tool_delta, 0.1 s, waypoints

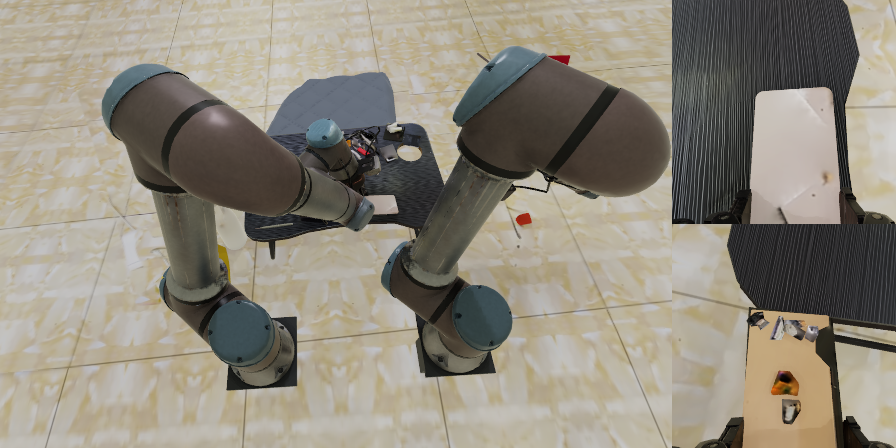R 415 910 617, -20 98 -5, -26 -1 97, 71. L 66 907 573, 35 94 -3, 3 -4 -100, 63. Camera 930, -2 87 49, 100 2 0

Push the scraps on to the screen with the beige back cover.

R501501500500500500490 L500500499500499500490
